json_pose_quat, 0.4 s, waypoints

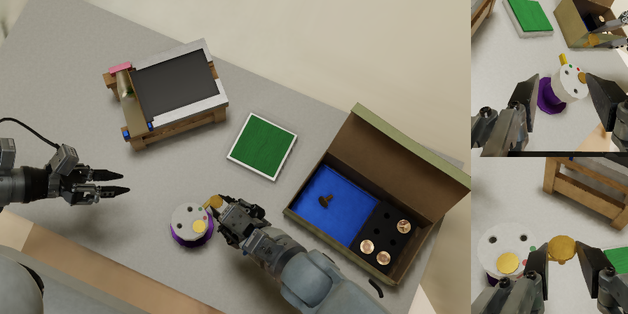R 312 -63 175, 28 72 -63, 96 -22 18, 27. L 263 124 214, 46 -74 -49, -48 -68 56, 44. Camera 140 -180 1380, 22 10 -97, 41 -91 0
{"right": {"position": [0.312, -0.063, 0.175], "rotation": [0.198, -0.683, -0.592, -0.379], "gripper": 0.027}, "left": {"position": [0.263, 0.124, 0.214], "rotation": [0.379, 0.854, -0.134, 0.330], "gripper": 0.044}}

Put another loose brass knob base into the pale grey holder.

{"right": {"position": [0.279, -0.012, 0.165], "rotation": [0.243, -0.760, -0.434, -0.418], "gripper": 0.000}, "left": {"gripper": 0.045}}
